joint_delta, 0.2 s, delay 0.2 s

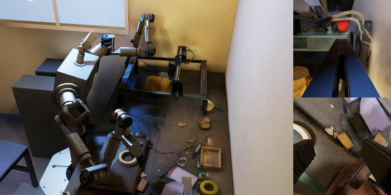R joints 144 -37 -66 -113 69 139 2, 355 -450 164, 26 3 -96, 58 -81 13, 72. L joints -10 55 -141 -92 106 138 -61, 189 675 220, -24 1 -97, 6 100 0, 0. Camera 510 -1498 1265, -9 82 -56, 99 10 0

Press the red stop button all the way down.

R510499495503501504502500 L493502476476525462525500
